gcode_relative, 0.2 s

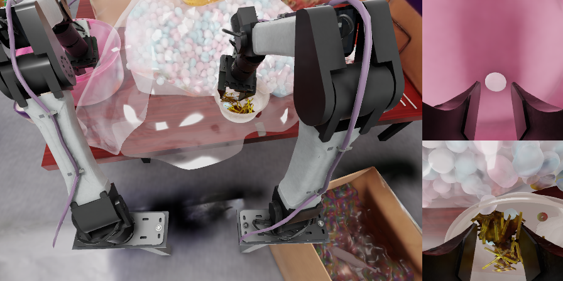R 375 -90 37, 37 15 -92, -5 -98 -18, 54. L 474 353 31, 32 6 -94, 19 -98 0, 40. Camera -86 -12 564, 50 -2 -87, -3 -100 1

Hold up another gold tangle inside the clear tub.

T1 G91 G1 X-0.2 Y0.1 Z-0.4 A0.0 B0.0 C0.0 S54.5
T2 G91 G1 X0.0 Y0.0 Z0.0 A0.0 B0.0 C0.0 S40.5
